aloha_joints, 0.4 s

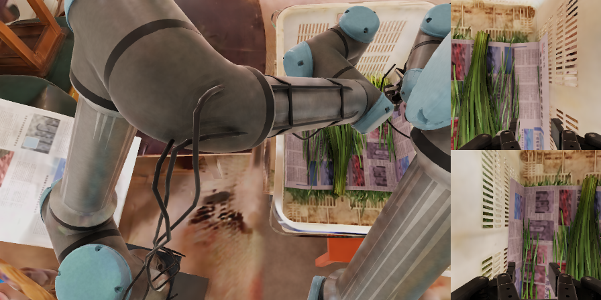R joints 78 -57 108 -144 -98 -22, 600 -299 163, 3 -14 -99, -17 97 -14, 45. L joints 45 -51 92 -124 -85 -54, 558 -57 167, -2 15 -99, -16 98 15, 45. Camera 51 -7 962, 37 19 -91, 23 -97 -11
[0.787, -0.895, 1.605, -2.162, -1.481, -0.945, 0.51, 1.365, -1.000, 1.881, -2.507, -1.709, -0.380, 0.51]

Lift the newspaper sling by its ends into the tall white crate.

[0.796, -0.960, 1.604, -2.119, -1.498, -0.935, 0.82, 1.354, -1.070, 1.858, -2.404, -1.687, -0.390, 0.82]
